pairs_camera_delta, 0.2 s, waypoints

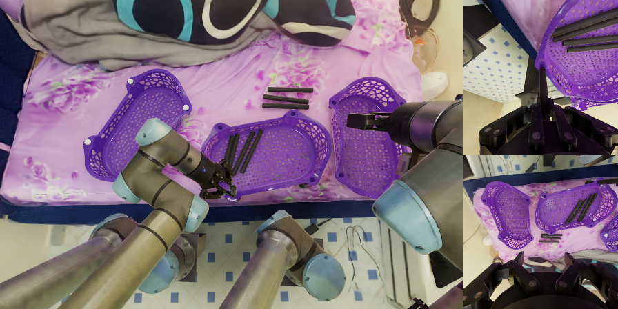R 310 -79 507, 3 -22 97, -100 -2 3, 88. L -2 112 712, 62 53 58, 52 -83 20, 20. Camera 933, -1 -26 -96

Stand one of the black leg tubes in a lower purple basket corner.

L: position x=+0 y=+2 z=+9 grip=-19
